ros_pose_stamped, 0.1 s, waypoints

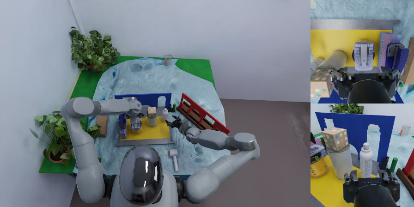R 569 -139 127, 71 49 -51, 57 -82 0, 64. L 526 114 182, 26 3 -97, -10 100 1, 101. Camera -132 -40 1397, 55 1 -84, 2 -100 1
right_pose: {position: {x: 0.5687, y: -0.1388, z: 0.1267}, orientation: {x: -0.829, y: -0.259, z: -0.472, w: 0.148}}
right_gripper: {position: 0.0643}
left_pose: {position: {x: 0.5265, y: 0.1135, z: 0.1816}, orientation: {x: -0.047, y: 0.990, z: 0.011, w: 0.132}}
left_gripper: {position: 0.1012}

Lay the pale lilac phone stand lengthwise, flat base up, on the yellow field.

right_pose: {position: {x: 0.5599, y: -0.1445, z: 0.1340}, orientation: {x: -0.831, y: -0.258, z: -0.470, w: 0.148}}
right_gripper: {position: 0.0650}
left_pose: {position: {x: 0.5381, y: 0.1151, z: 0.1509}, orientation: {x: -0.044, y: 0.990, z: 0.007, w: 0.132}}
left_gripper: {position: 0.1018}
